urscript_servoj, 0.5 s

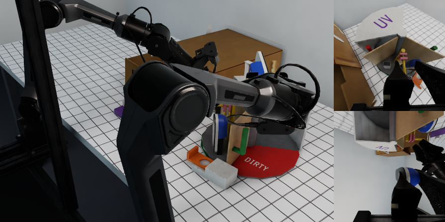R joints -5 84 -56 89 56 71, 378 -150 267, 58 76 -28, -80 61 1, 34. L joints -44 102 -77 5 25 -8, 379 -16 166, 55 -41 -73, -60 -80 0, 40. Camera -207 -587 626, 51 68 -53, 80 -60 0
servoj([-0.0874, 1.4615, -0.9689, 1.5612, 0.9839, 1.2460]) # right
rq_move(168) # right
servoj([-0.7755, 1.7878, -1.3412, 0.0851, 0.4383, -0.1397]) # left
rq_move(152) # left

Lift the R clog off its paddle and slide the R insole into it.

servoj([-0.0902, 1.4514, -0.9612, 1.5707, 0.9966, 1.2466]) # right
rq_move(255) # right
servoj([-0.7732, 1.7959, -1.3321, 0.0672, 0.4178, -0.1126]) # left
rq_move(155) # left
